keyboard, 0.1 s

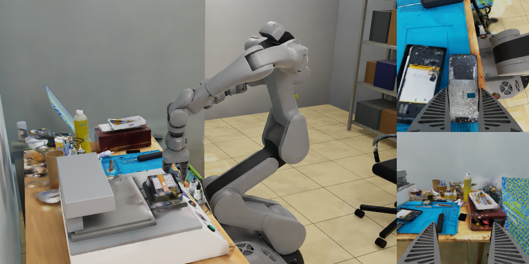R -88 636 2033, -88 35 -32, -35 0 94, 119. L -99 788 1598, -7 95 30, 97 -1 23, 67. Camera 814, 0 34 94, 100 0 0

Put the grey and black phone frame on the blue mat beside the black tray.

L> z15
